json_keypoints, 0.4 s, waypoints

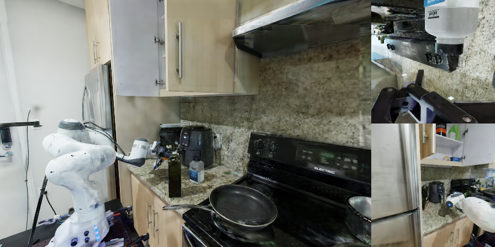R 552 64 181, 69 -72 -10, 72 69 0, 88. Camera -43 -740 544, 61 78 -14, 79 -62 0
{"arm": {"points": [470.1, 150.9, 192.8, 513.5, 27.3, 180.6, 591.4, 101.6, 180.8]}}

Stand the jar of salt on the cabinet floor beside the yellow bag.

{"arm": {"points": [528.9, 84.8, 166.7, 572.5, -38.7, 154.7, 650.3, 35.8, 154.6]}}
